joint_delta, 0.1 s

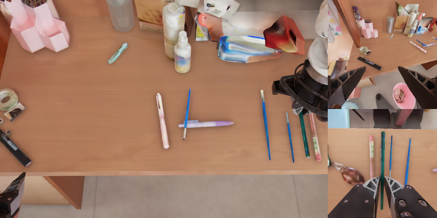R joints 15 -60 -51 -67 -21 -51 29, 511 -243 30, 0 0 -100, 1 100 0, 7. L joints 115 -81 -125 -134 9 50 -54, 352 307 99, 78 -21 -59, -26 -97 -1, 80. Camera 153 1 703, 47 4 -88, 1 -100 -4

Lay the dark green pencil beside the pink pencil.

R489502502508492502492495
